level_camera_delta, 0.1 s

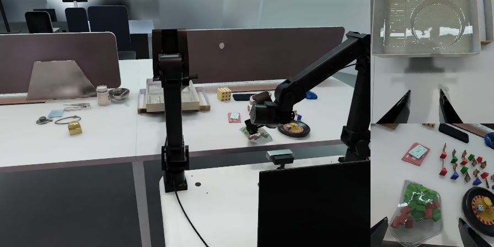R 288 469 855, -4 58 82, 94 -26 23, 87. L -40 396 1002, -4 84 54, 100 -1 8, 35. Camera 559, 0 48 88, 100 0 0

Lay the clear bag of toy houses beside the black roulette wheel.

R500495502503500501501 L499497502502499500499
